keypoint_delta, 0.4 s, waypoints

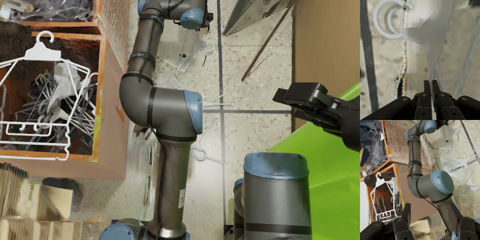R 164 470 174, -46 75 48, 74 62 -25, 50. L 51 1171 780, 5 100 3, -100 5 0, 5. Camera 1211, -2 95 30, 100 2 0

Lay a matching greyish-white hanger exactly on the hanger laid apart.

R501500500504503499497497501 L495520501501499499492500499
